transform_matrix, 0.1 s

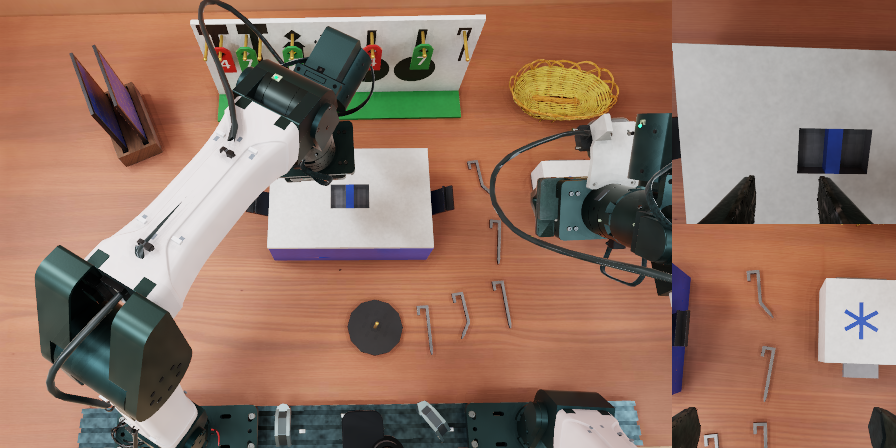R 279 -259 216, 50 2 -87, 3 -100 0, 81. L 352 55 168, 22 -5 -97, 2 -100 6, 32. Camera 56 26 795, 32 1 -95, -1 -100 -1
right matrix: 0.867 0.028 0.498 0.279 0.023 -1.000 0.017 -0.259 0.498 -0.003 -0.867 0.216; gripper: 0.081
left matrix: 0.975 0.019 0.220 0.352 0.031 -0.998 -0.051 0.055 0.219 0.057 -0.974 0.168; gripper: 0.032

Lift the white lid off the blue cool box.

right matrix: 0.867 0.027 0.497 0.279 0.021 -1.000 0.017 -0.259 0.497 -0.004 -0.868 0.215; gripper: 0.080
left matrix: 0.992 -0.008 0.125 0.340 0.004 -0.996 -0.094 0.012 0.125 0.094 -0.988 0.151
